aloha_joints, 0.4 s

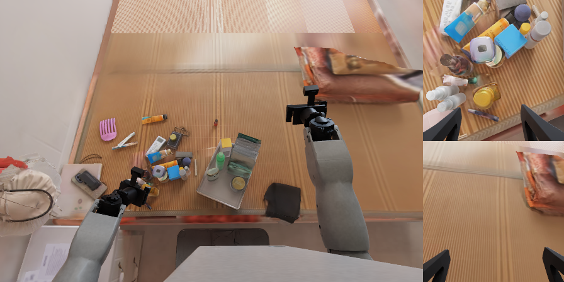R joints 5 -8 0 98 0 -40 -1, 610 -289 390, 81 -9 -58, 0 -99 15, 89. L joints -31 27 0 -99 6 34 19, 338 345 211, 47 -18 -86, -37 -93 -1, 59. Torso joints -266. Base. Camera 161 61 1077, 40 0 -91, -1 -100 0
[-0.542, 0.476, 0.006, -1.728, 0.109, 0.596, 0.340, 0.66, 0.080, -0.148, -0.002, 1.717, 0.004, -0.694, -0.011, 0.99, -0.266, 0.000, 0.000, 0.000]

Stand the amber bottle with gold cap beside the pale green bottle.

[-0.556, 0.476, 0.008, -1.673, 0.114, 0.549, 0.334, 0.67, 0.080, -0.148, -0.002, 1.717, 0.004, -0.694, -0.011, 0.99, -0.266, 0.000, 0.000, 0.000]
